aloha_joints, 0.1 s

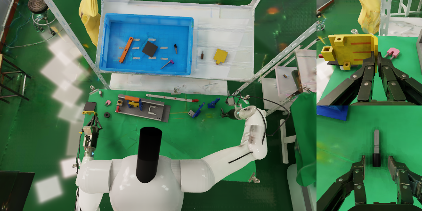R joints 80 -28 -52 47 -95 -65 55, 389 -536 17, 25 4 -97, 22 -98 2, 37. L joints 7 73 -22 -79 19 35 52, 367 376 93, 97 2 -25, 2 -100 2, 5. Camera 40 -42 1347, 30 -1 -95, -1 -100 1
[0.122, 1.275, -0.377, -1.387, 0.329, 0.607, 0.899, 0.05, 1.397, -0.488, -0.913, 0.820, -1.661, -1.138, 0.952, 0.39]

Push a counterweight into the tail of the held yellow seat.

[0.122, 1.275, -0.377, -1.387, 0.329, 0.607, 0.899, 0.00, 1.396, -0.488, -0.913, 0.820, -1.660, -1.137, 0.953, 0.34]
